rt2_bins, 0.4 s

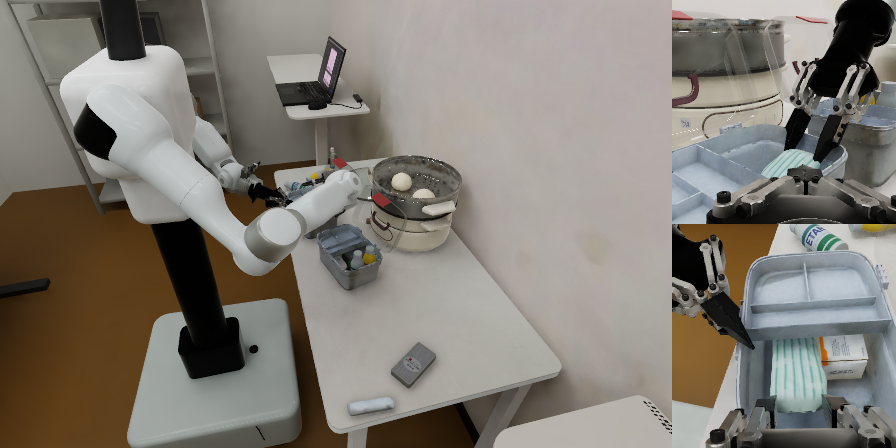R 407 107 82, -18 65 -74, 97 23 -4, 37. L 355 146 98, 79 -58 -19, -59 -81 0, 0. Camera 268 -931 822, 16 79 -59, 98 -20 0

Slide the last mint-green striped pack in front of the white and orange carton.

0 124 145 115 127 129 127 186 128 128 128 128 128 128 255
